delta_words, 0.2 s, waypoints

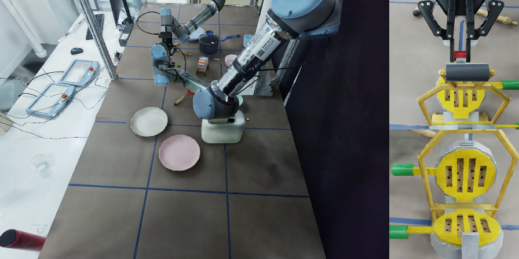R -185 912 1243, 1 79 -61, -100 0 -2, 23. L -181 855 1080, -1 80 61, 100 0 2, 23. Camera 1008, 1 82 57, 100 -1 0

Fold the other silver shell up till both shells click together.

R right 1 up 43 near 28 tipaway 0 close 23 L right 0 close 23
